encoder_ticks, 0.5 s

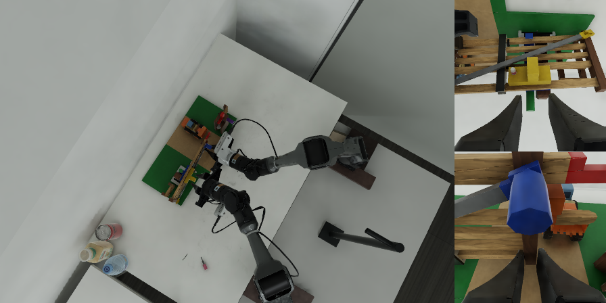R joints 42 126 -71 68 -37 -42, 474 -45 46, 88 1 -48, 2 -100 1, 12. L joints -37 105 -79 40 40 116, 437 87 161, 69 2 -72, -3 100 0, 26. Camera 291 131 1440, 8 -14 -99, -86 -50 0
2520,3484,1238,2823,1623,1566,12,1623,3240,1144,2504,2501,3363,26

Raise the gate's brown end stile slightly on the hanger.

2519,3490,1242,2807,1628,1600,30,1623,3240,1144,2504,2501,3363,26
